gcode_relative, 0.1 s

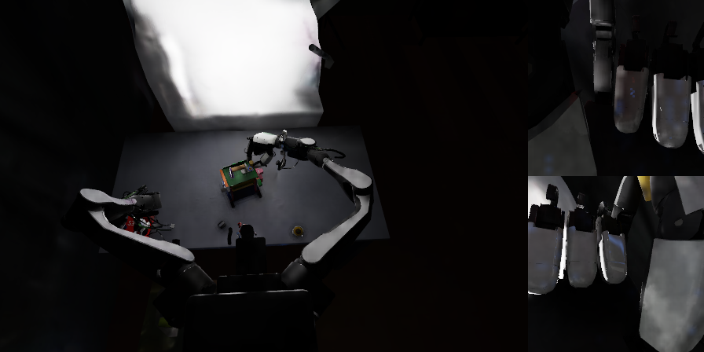R 454 -18 176, -60 73 -33, -76 -64 -5, 15, tips 40 94 69, 41 53 75, 24 76 9, 40 74 -4, 55 72 -17. L 231 471 72, 18 -2 -98, 11 99 0, 29, tips 32 -98 73, 32 -43 75, 19 -71 12, 33 -72 -1, 47 -71 -13. Camera -169 -33 1194, 48 -3 -88, -4 -100 1

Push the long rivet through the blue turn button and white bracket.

T1 G91 G1 X-1.8 Y2.8 Z0.3 A0.6 B1.7 C-0.9 S0.0
T2 G91 G1 X0.0 Y0.0 Z0.0 A0.0 B0.0 C0.0 S34.5
